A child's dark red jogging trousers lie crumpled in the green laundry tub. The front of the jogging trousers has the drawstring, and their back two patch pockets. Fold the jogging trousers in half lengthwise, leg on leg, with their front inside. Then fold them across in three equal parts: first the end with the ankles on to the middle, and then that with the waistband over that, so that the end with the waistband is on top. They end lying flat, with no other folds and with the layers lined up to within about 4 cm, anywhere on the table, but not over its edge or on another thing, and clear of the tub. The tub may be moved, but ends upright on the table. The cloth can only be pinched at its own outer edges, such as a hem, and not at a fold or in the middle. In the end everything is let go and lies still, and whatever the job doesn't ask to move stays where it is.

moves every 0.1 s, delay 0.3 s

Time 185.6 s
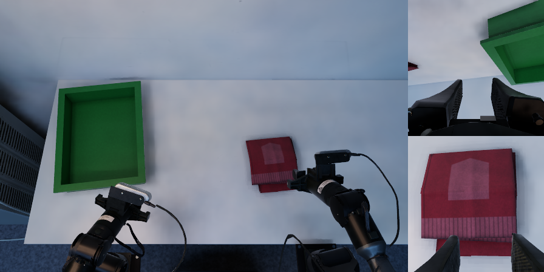C569 R568724306486584553599509513034 L452723292522570568405499531034

R501497499
R501497499
R500497499
R500498499
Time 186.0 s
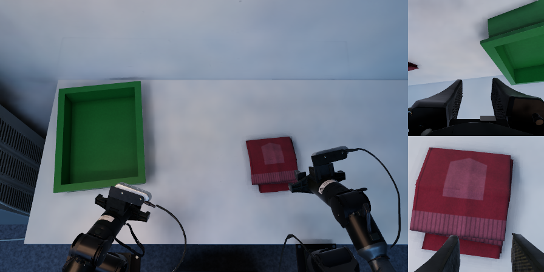C569 R569723306487584553597501523034 L452723292522570568405499531034

hold
hold
hold
hold
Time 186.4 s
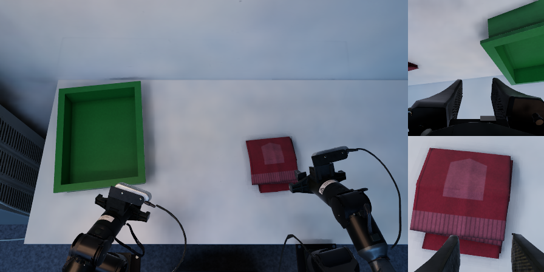C569 R569723305487583554597500523034 L452723292522570568405499531034

hold
hold
hold
hold
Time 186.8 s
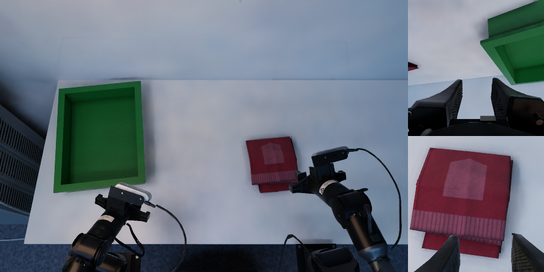C569 R569723305487583554597500523034 L452723292522570568405499531034

hold
hold
hold
hold
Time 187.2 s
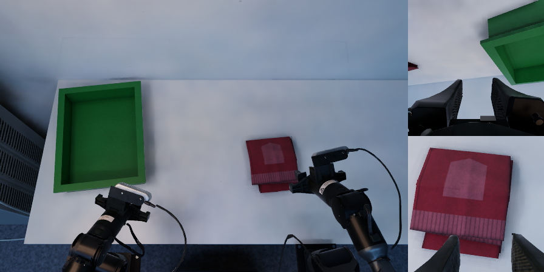C569 R569723305487583554597500523034 L452723292522570568405499531034

hold
hold
hold
hold
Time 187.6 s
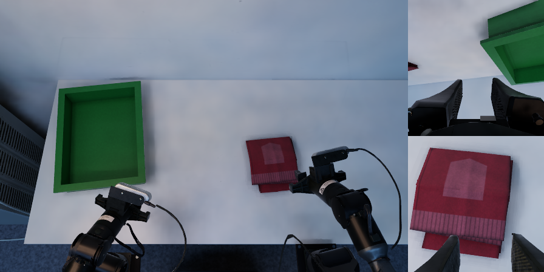C569 R569723305487583554597500523034 L452723292522570568405499531034

done
